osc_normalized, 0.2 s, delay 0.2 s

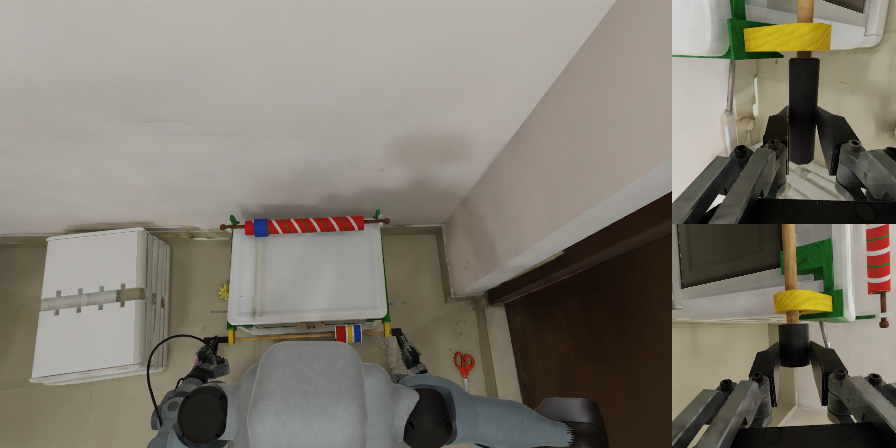R 197 -250 272, 87 35 -36, 37 2 93, 25. L 170 348 272, 70 -5 -71, -71 -3 -70, 20. Camera 65 -25 1568, 37 -1 -93, 0 -100 2

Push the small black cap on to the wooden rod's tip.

[0.006, -0.014, -0.001, 0.000, 0.000, 0.000, 1.00, 0.000, 0.000, 0.000, 0.000, 0.000, 0.000, 1.00]
